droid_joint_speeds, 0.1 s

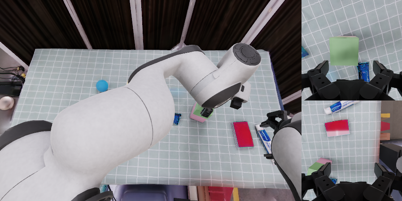R joints -8 -34 -11 -148 -6 114 31, 343 -372 305, -1 1 -100, -100 0 1, 85. L joints -24 31 -24 -92 12 121 11, 495 -226 190, -1 -2 -100, -96 29 0, 85. Camera 236 -17 842, 36 3 -93, 9 -100 1

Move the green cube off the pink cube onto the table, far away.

[0.00, 0.00, 0.00, 0.00, 0.00, 0.00, 0.00, 0.00, -0.06, 0.11, 0.02, 0.15, 0.04, -0.05, -0.01, 0.00]
